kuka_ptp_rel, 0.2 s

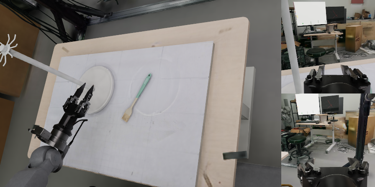R joints -103 63 53 119 30 -8 -21, 419 -317 139, 93 27 -26, 28 -96 -1, 88. L joints 133 -25 -64 -87 -75 -29 29, 390 576 138, 95 -19 -23, -20 -98 -2, 43. Camera 153 -212 869, 23 58 -78, 16 -81 -56

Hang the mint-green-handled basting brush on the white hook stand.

L: PTP_REL {A1 1.02, A2 5.13, A3 0.10, A4 -4.35, A5 2.07, A6 8.12, A7 -6.09}
L: GRIP(43.5)
